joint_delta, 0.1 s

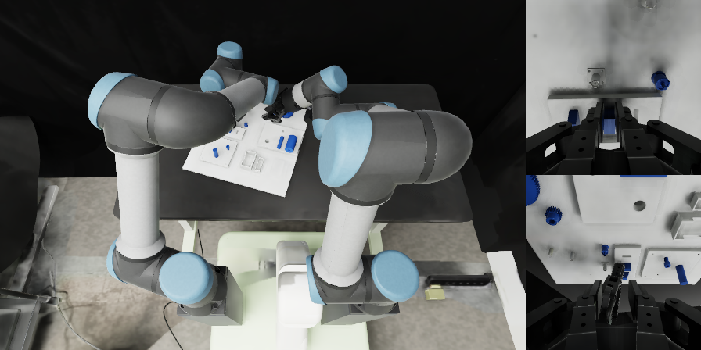R joints -180 -72 118 -151 -50 114, 552 45 147, 20 64 -74, -95 30 0, 27. L joints -199 -57 94 -111 -90 -1, 591 185 39, -24 9 -97, -32 -95 0, 11. Camera -144 47 1025, 46 2 -89, -1 -100 -2

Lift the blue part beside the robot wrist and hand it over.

L500498499503500500490
